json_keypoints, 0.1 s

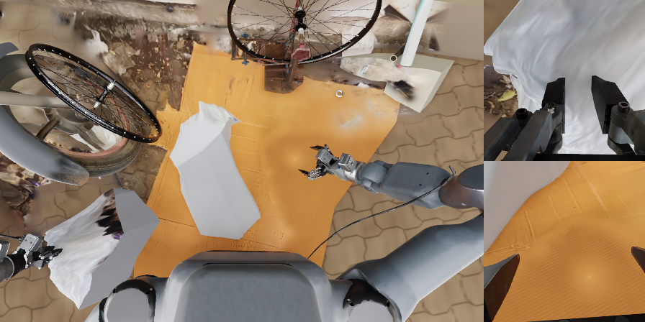R 413 -219 232, 37 62 -70, 87 -49 3, 101. L 68 660 313, 20 -15 -97, -30 -95 9, 22. Camera 153 0 1319, 22 2 -97, 1 -100 -2
{"right": {"points": [368.4, -293.3, 315.9, 359.7, -189.6, 230.7, 465.4, -249.2, 233.9]}, "left": {"points": [43.6, 677.9, 429.3, 61.3, 639.9, 314.9, 74.1, 679.6, 311.3]}}

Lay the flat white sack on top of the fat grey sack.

{"right": {"points": [368.5, -293.1, 316.0, 359.9, -189.4, 230.8, 465.5, -249.1, 234.0]}, "left": {"points": [64.0, 641.9, 456.0, 84.2, 609.7, 341.8, 91.8, 628.1, 339.7]}}
